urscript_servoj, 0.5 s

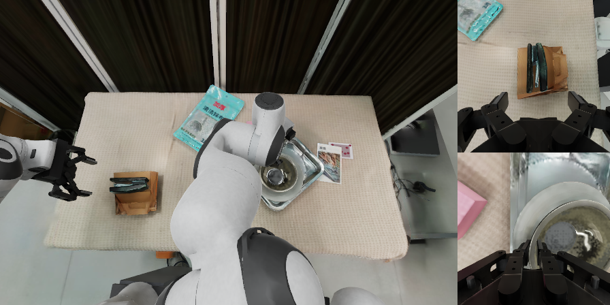R joints -101 -45 118 -127 47 129 -15, 481 -133 48, -13 -12 -99, -70 -69 17, 10. L joints 20 -12 13 -149 -23 123 87, 350 393 184, 4 -42 -91, -99 -10 1, 85. Camera 182 -13 877, 37 2 -93, 6 -100 1
servoj([-1.7638, -0.7771, 2.0565, -2.2190, 0.8216, 2.2545, -0.2691]) # right
rq_move(225) # right
servoj([0.3445, -0.2063, 0.2347, -2.6000, -0.4033, 2.1544, 1.5177]) # left
rq_move(0) # left

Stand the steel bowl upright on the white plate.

servoj([-1.8117, -0.7875, 2.0640, -2.1925, 0.8251, 2.2579, -0.3073]) # right
rq_move(255) # right
rq_move(1) # left
